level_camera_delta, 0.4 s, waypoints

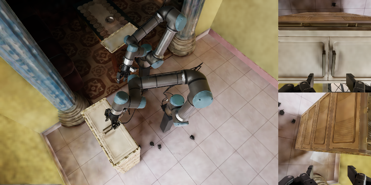R -149 1283 757, -34 79 -51, -57 -61 -56, 72. L -202 1192 364, -34 91 -25, 58 0 -81, 67. Camera 2162, 0 89 46, 100 0 0

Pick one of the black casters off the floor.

R500500500500500500501 L500469500500500500499
